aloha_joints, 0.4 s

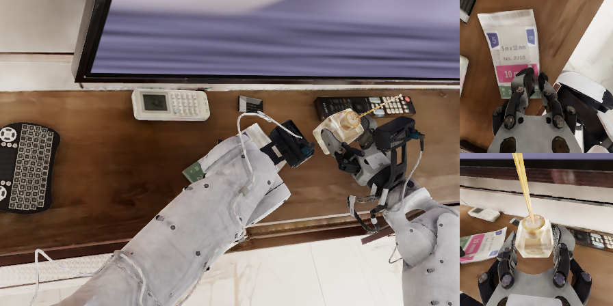R joints -85 -69 107 -80 -75 -41 4, 511 -364 93, 91 36 -21, 37 -93 0, 70. L joints 48 -108 -40 -57 75 -10 -62, 414 -187 32, 24 -41 -88, -87 -50 0, 8. Camera 147 184 835, 36 -38 -85, -15 -93 35
[0.846, -1.878, -0.704, -0.998, 1.306, -0.179, -1.077, 0.07, -1.482, -1.199, 1.871, -1.396, -1.311, -0.709, 0.068, 0.58]

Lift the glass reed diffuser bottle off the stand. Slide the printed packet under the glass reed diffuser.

[0.751, -1.946, -0.623, -0.793, 1.236, -0.173, -0.968, 0.27, -1.495, -1.160, 1.835, -1.393, -1.276, -0.678, 0.054, 0.24]
